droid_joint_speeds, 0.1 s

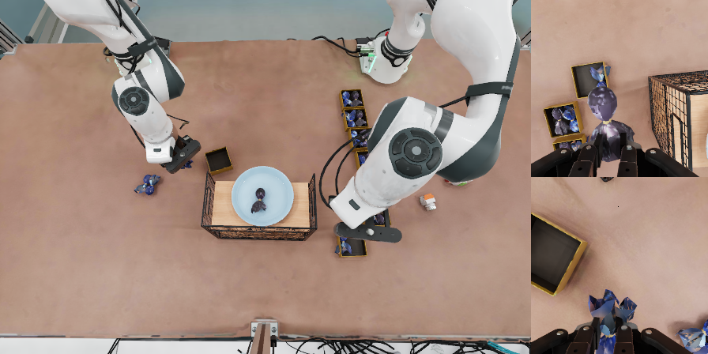R joints 21 12 7 -136 -2 149 -19, 442 -279 80, 0 1 -100, 75 -66 -1, 18. L joints -16 37 -14 -69 10 105 -22, 670 230 255, 1 1 -100, -12 -99 -1, 21. Camera 825 29 934, -35 -2 -94, 0 100 -2

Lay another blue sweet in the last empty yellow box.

[0.10, -0.03, 0.04, -0.06, 0.05, 0.07, 0.43, 1.00, 0.05, 0.05, 0.06, -0.21, 0.00, 0.28, 0.05, 1.00]
